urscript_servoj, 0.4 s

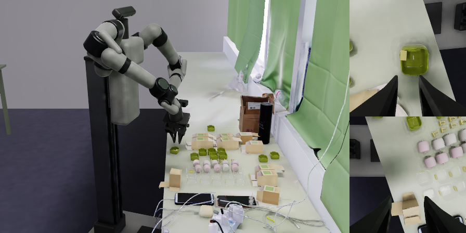R joints -73 74 -92 -110 24 8 -45, 379 -205 213, 0 42 -91, 100 0 0, 40. L joints -31 38 -83 -123 -21 70 -44, 292 29 62, -1 -8 -100, -99 10 0, 25. Torso joints 689. Base. Camera 848 -1666 844, -30 89 -34, 95 32 0
servoj([-1.2662, 1.2845, -1.6009, -1.9118, 0.4109, 0.1333, -0.7881]) # right
rq_move(143) # right
servoj([-0.5345, 0.6699, -1.4573, -2.1517, -0.3587, 1.2287, -0.7651]) # left
rq_move(183) # left
set_torso([0.689])
set_base([0.000, 0.000, 0.0000])

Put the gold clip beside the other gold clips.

rq_move(145) # right
servoj([-0.5555, 0.5606, -1.4982, -2.0774, -0.3742, 1.2975, -0.7902]) # left
rq_move(182) # left
set_base([0.000, 0.000, -0.0002])
